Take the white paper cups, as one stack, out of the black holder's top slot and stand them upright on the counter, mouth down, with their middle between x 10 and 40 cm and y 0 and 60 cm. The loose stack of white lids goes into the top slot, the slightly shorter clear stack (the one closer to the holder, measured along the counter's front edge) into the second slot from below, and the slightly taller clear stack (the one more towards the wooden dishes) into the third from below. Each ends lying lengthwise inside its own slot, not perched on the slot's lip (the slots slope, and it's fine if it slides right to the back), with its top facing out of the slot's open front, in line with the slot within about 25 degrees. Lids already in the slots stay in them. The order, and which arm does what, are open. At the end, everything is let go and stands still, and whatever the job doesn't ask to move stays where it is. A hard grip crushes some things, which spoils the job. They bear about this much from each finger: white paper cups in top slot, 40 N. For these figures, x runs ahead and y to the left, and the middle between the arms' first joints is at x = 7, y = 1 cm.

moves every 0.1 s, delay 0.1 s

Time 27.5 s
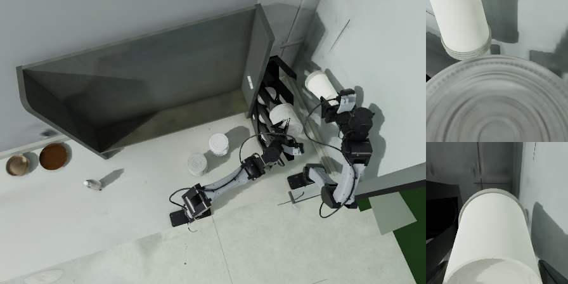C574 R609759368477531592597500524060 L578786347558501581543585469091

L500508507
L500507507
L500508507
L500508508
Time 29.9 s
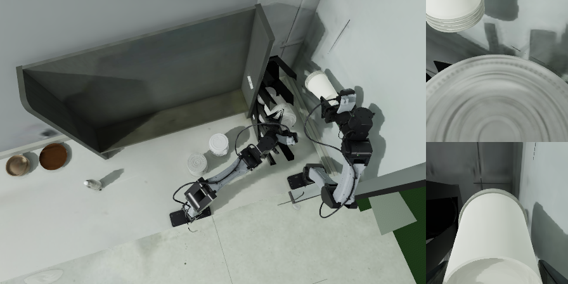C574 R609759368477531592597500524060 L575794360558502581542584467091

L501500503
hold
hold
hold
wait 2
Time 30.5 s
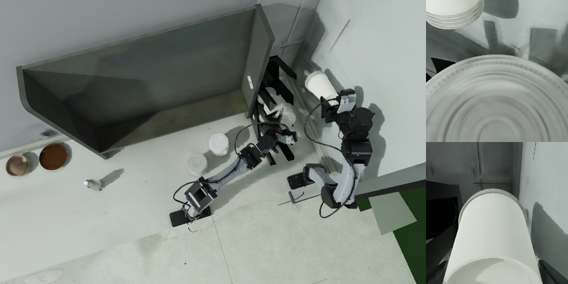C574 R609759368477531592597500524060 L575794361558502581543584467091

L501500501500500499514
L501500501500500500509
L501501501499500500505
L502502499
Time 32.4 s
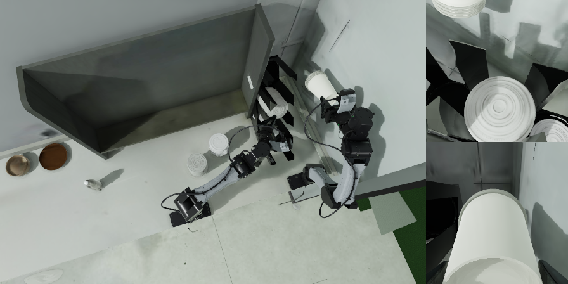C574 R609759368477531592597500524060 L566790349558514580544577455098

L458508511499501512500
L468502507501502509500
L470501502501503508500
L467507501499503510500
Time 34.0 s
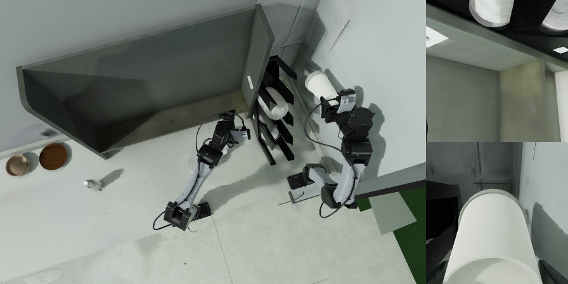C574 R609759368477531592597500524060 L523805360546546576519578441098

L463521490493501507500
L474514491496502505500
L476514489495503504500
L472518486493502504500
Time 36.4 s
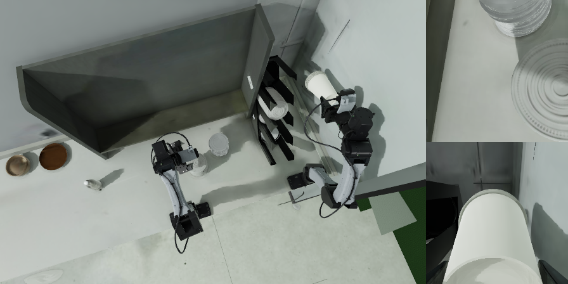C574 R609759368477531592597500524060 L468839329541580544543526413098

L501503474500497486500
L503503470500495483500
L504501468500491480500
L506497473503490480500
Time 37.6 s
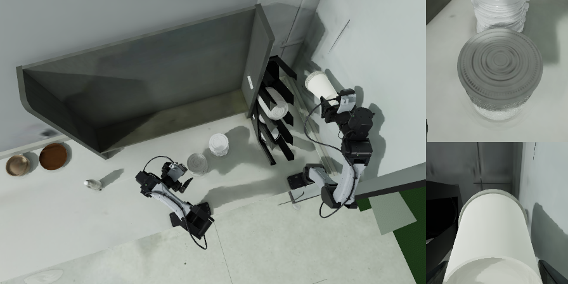C574 R609759368477531592597500524060 L466841311557561555571498430098

L508507499503499497500
L508507500503499497500
L508506499502499497500
L508504499502499496500
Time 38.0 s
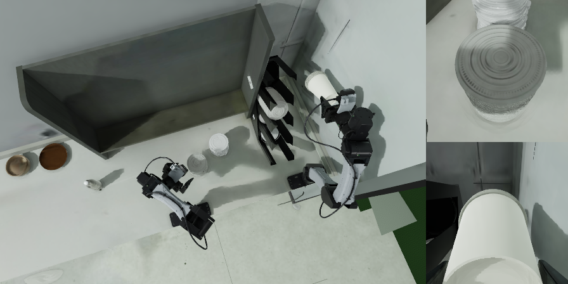C574 R609759368477531592597500524060 L466844311556560557571499430098

L507502499501500497500
L507500499502500497500
L506499499
L507499499
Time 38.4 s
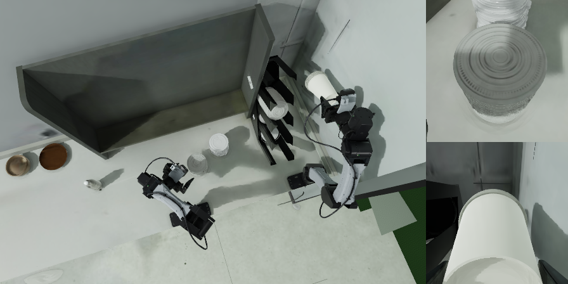C574 R609759368477531592597500524060 L466845311557559557572498430098

L506500499
L506500498
L506500498
L506500499
L505500499
L506500499
L506500498
L506500498
L506500499
L505500499
L506500499
L506500498
L506500498
L506500499
L505500499
L506500498
L506500498
L506500499
L505500499
L506500499
L510509502
L515518506
L521525508500500496500
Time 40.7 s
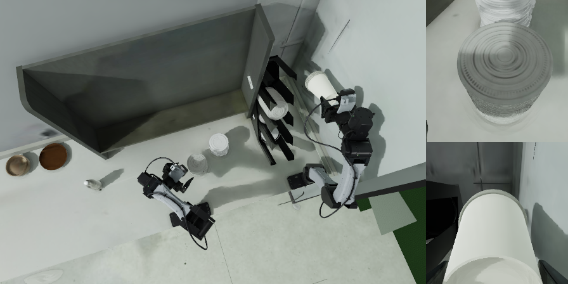C574 R609759368477531592597500524060 L466846313555559559572502431098

L525528509498499494500
L525523508496498492500
L525518506494497491500
L523512506494497492500
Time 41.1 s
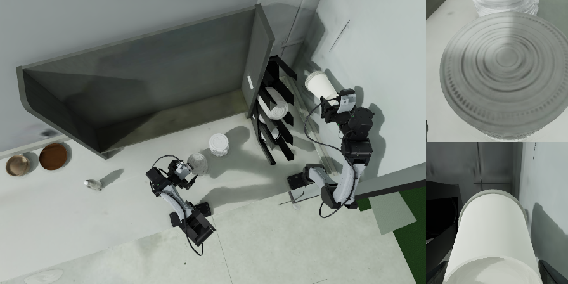C574 R609759368477531592597500524060 L471855318555558560570506429098

L522510506494497493500
L516508501494497494500
L514507500494497495500
L512506501495498496500
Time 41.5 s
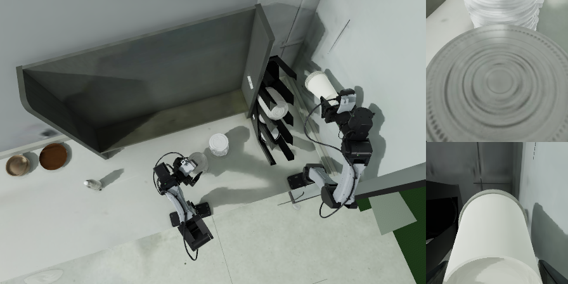C574 R609759368477531592597500524060 L476857321556557559571502430098

L513505502496499497500
L510506499496499497500
L509506498496499498500
L509506499497499499500
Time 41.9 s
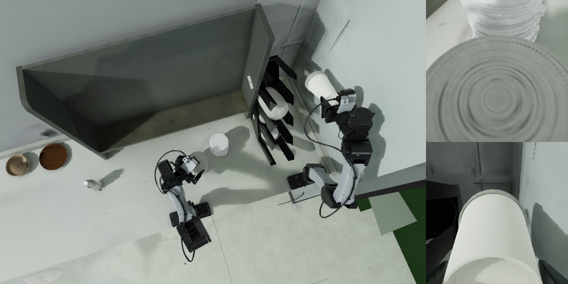C574 R609759368477531592597500524060 L478857324557557559572500431098

L510506500
L509506500
L508507498497499499500
L506506496
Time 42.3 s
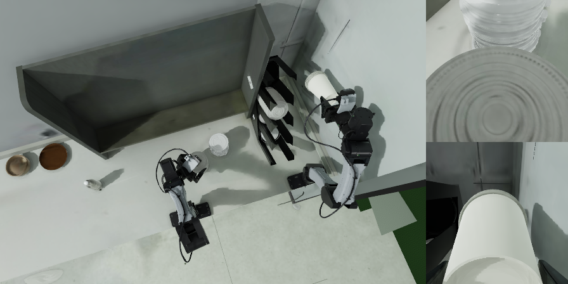C574 R609759368477531592597500524060 L480857326557557559572500431098

L505507495
L504505495
L504505495
L504505494
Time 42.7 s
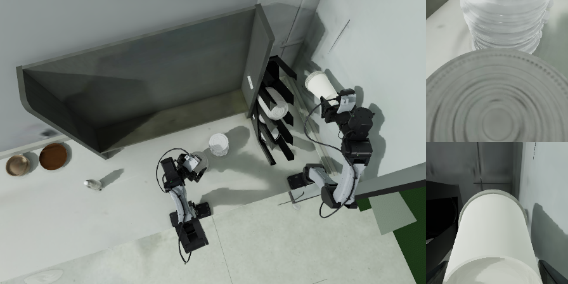C574 R609759368477531592597500524060 L480857326556558559573498432098

L504505494
L504505494
L504505494
L504505494
L504505494
L504504496
L503503497
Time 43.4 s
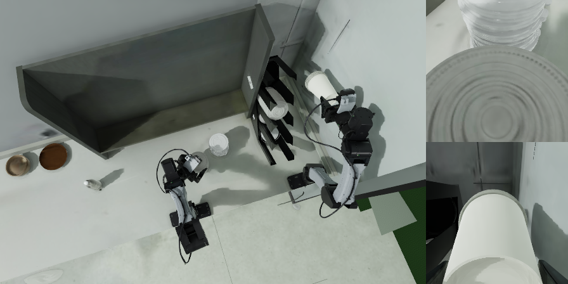C574 R609759368477531592597500524060 L481858325556558559573498432098

L502502498
hold
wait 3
L501501499500501500495
L500501500500500500495
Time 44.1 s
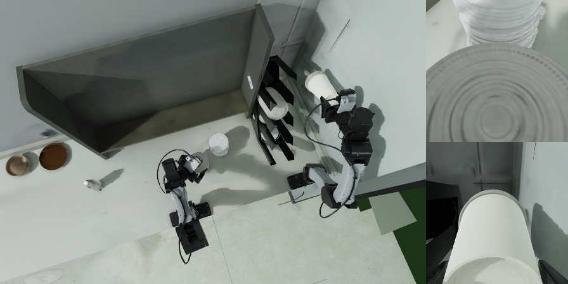C574 R609759368477531592597500524060 L481858325557558558573498431097

L500500500500500500490
L500501500500500500490
L500500500500500500490
L500500500500500500490
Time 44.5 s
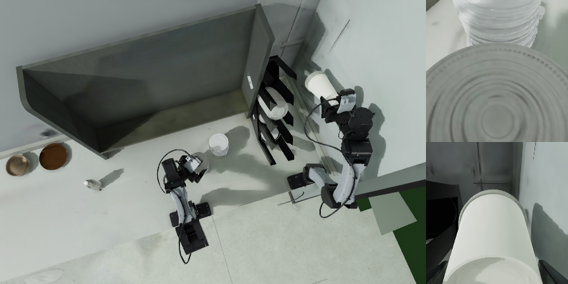C574 R609759368477531592597500524060 L481858325557558558573498431091

L500500500500500500495
L500500500500500500495
L500500500500500500495
L500500500500500500505
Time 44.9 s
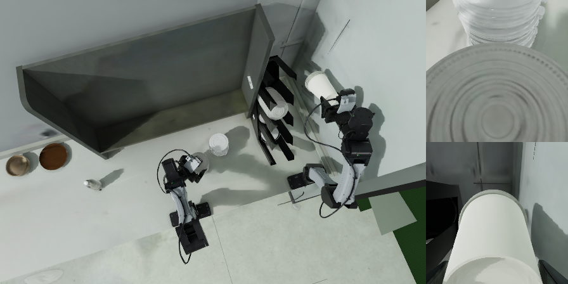C574 R609759368477531592597500524060 L481858325557558558573498431091

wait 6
L500486500
L500472500501501501500
L498464508505502509500
L495460519512503516500
L495462524515504521500
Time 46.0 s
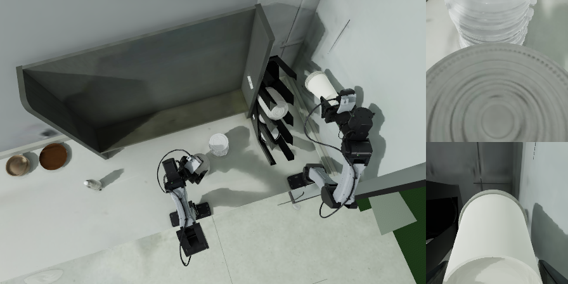C574 R609759368477531592597500524060 L483854323556561556572498431091

L495467522515504523500
L496466523516503524500
L496461526518503525500
L499454528521502524500
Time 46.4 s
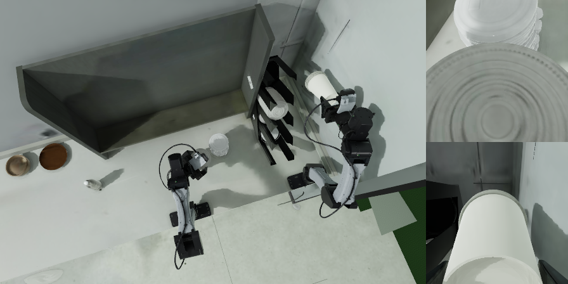C574 R609759368477531592597500524060 L484847328546566559565520427091

L501450528522502523500
L506444527524501521500
L509438527525501520500
L516431525527501517500
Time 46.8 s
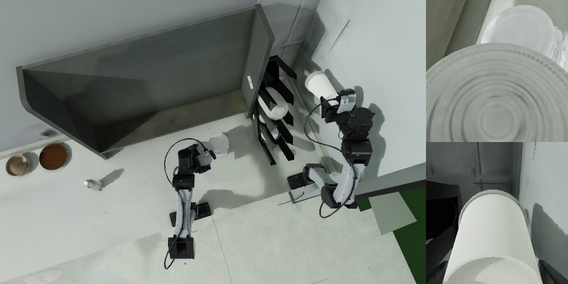C574 R609759368477531592597500524060 L488837334537563568552547429091

L520426524528500515500
L525424520527499511500
L527425517526499508500
L531429514524498505500
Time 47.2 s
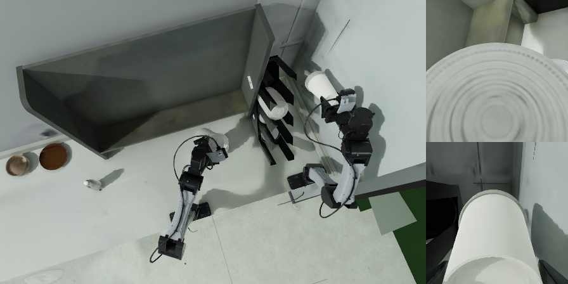C574 R609759368477531592597500524060 L500818340536548580539570440091

L534431511523498502500
L538434507521499500500
L540437504519499498500
L536445502516498497500
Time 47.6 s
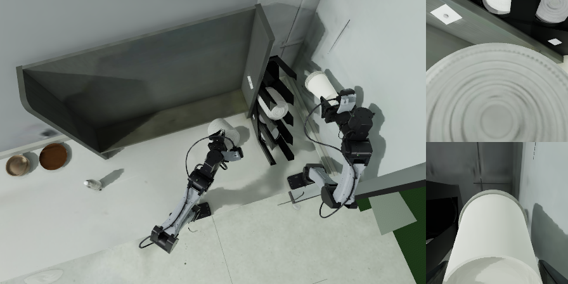C574 R609759368477531592597500524060 L516802341542532585534581452091

L531453501513497496500
L527458501511497496500
L516464502509496496500
L518466500509497496500
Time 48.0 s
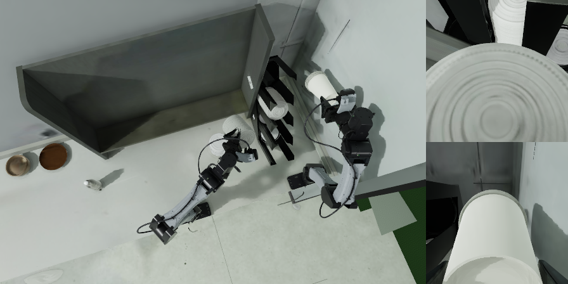C574 R609759368477531592597500524060 L531794340546523585533585459091

L524466497509498495500
L532465495509500495500
L521470498507499496500
L521472497506499495500
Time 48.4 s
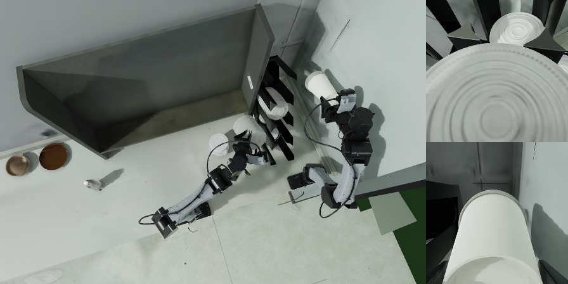C574 R609759368477531592597500524060 L541790337550518585533586462091

L525472495507499495500
L534472491507500494500
L523476495505499495500
L522479495505498496500
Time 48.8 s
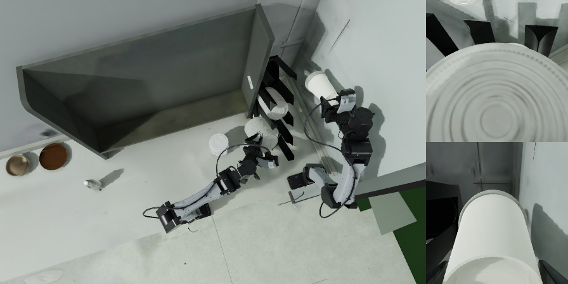C574 R609759368477531592597500524060 L552789333554515583533587463091

L525478493505499495500
L533479488505500495500
L523481493504499496500
L522484493504499496500
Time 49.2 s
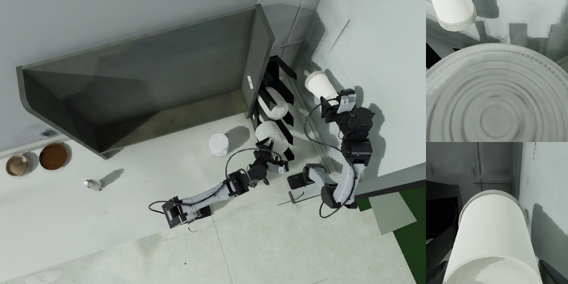C574 R609759368477531592597500524060 L563790329557513581532587463091

L524484491504499495500
L532485487504500495500
L523486491503499496500
L522490493503499497500
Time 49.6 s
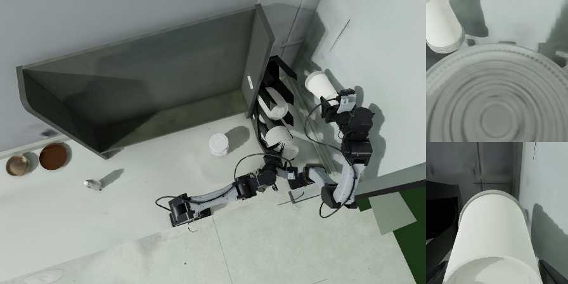C574 R609759368477531592597500524060 L573792324561512579531588463091

L523490493504499496500
L524490493504499496500
L516498501503499497500
L507499509503497496500
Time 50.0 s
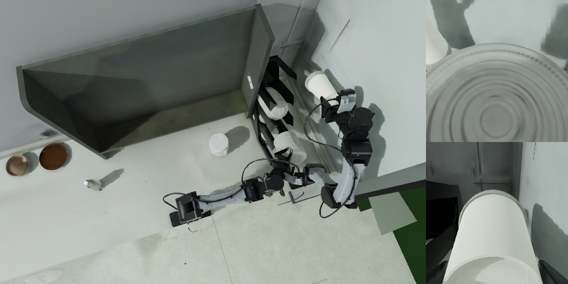C574 R609759368477531592597500524060 L581796320563512577529588463091

L502499512502497496500
L500503509
L499509511
L498509513
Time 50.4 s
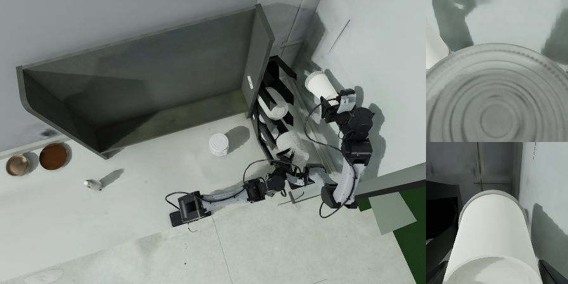C574 R609759368477531592597500524060 L583796320564508577532587464091

L497508514
L498507514
L499507513
L499506512
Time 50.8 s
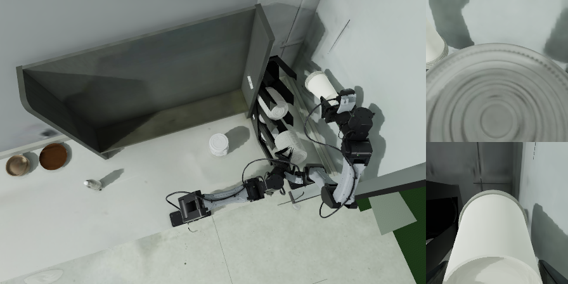C574 R609759368477531592597500524060 L582799322563509578533587464091

L499506511
L499504510
L500502509
L500500508
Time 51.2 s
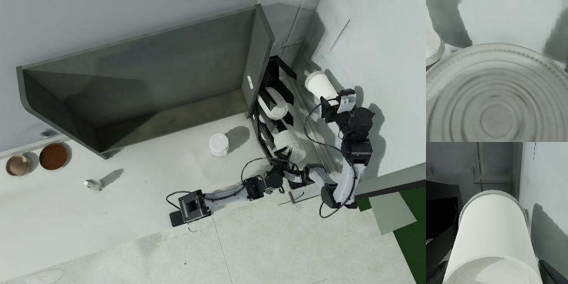C574 R609759368477531592597500524060 L582801323563509578533587464091

L500499507
L500499507
L499498507
L499498507
L499498507
L499498507
L499498507
L500499506
L500499504
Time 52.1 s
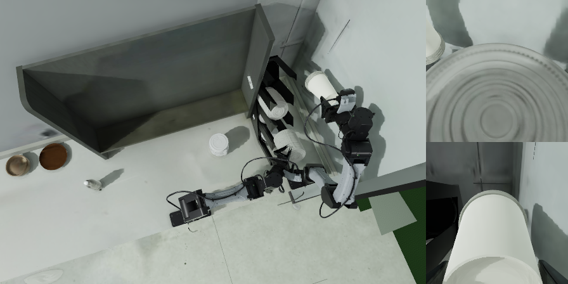C574 R609759368477531592597500524060 L582801324562508578533587464091

L500498502
L500497502
L500497502
L500496502
L500497502
L500496502
L500497501
L500497501
L500496501
L500497501
L500496501
L500496501
L500497501
L500499503
L499501505
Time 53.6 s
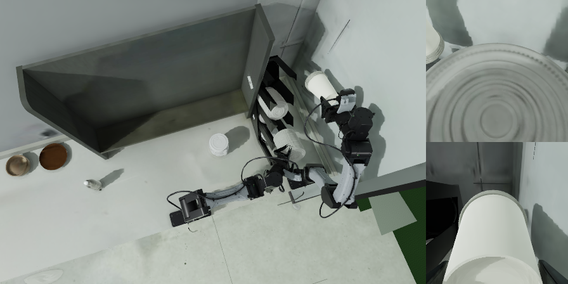C574 R609759368477531592597500524060 L582802325562508578533588465091

L499503506
L499507506
L500509505
L500508505
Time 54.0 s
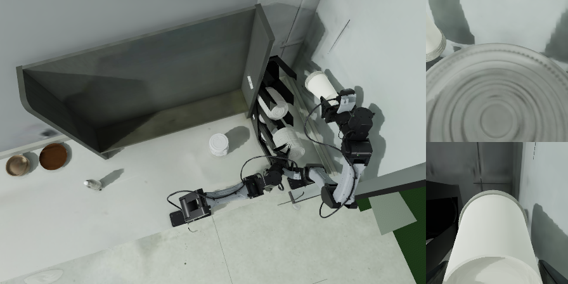C574 R609759368477531592597500524060 L581802327561507579534587465091

L500508505
L499507505
L499507504
L500508504
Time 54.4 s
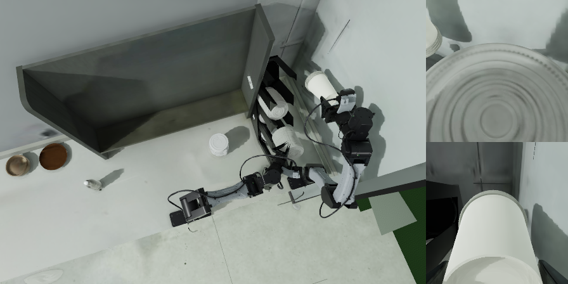C574 R609759368477531592597500524060 L581804328561508579534587465091

L500508504
L500508504
L499509505
L499508505
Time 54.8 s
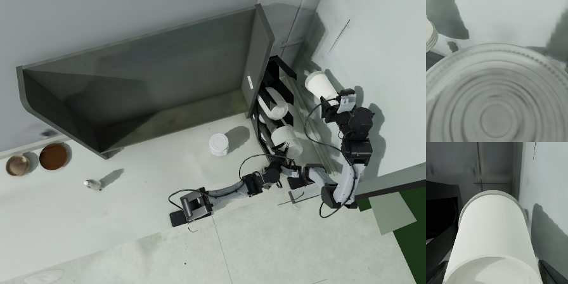C574 R609759368477531592597500524060 L581807329561508579534587465091

L499508505
L500507505
L499507506
L499506506
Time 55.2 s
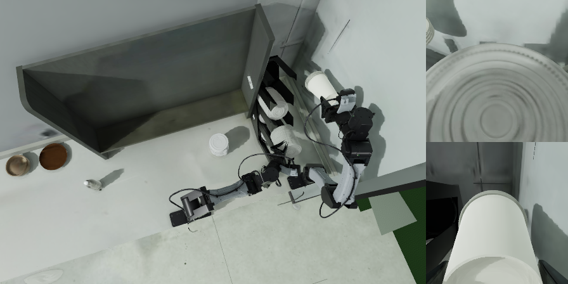C574 R609759368477531592597500524060 L580809331561508579534587465091

L499506506
L499506506
L499505506
L499505507
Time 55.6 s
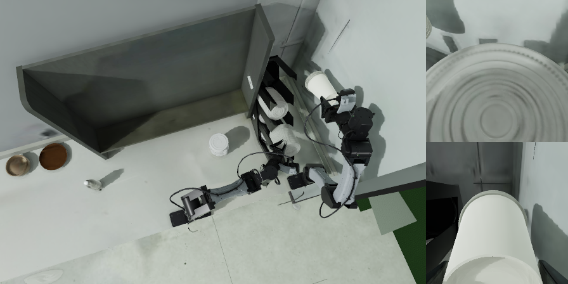C574 R609759368477531592597500524060 L579810333561508579534587465091

L499505507
L500505506
L499505507
L499505507
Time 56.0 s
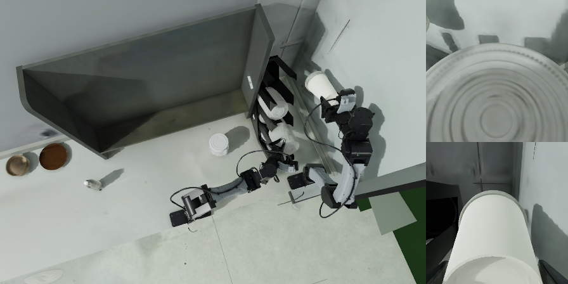C574 R609759368477531592597500524060 L579812335561508579534587465091

L499505507
L499505507
L499506506
L499505506
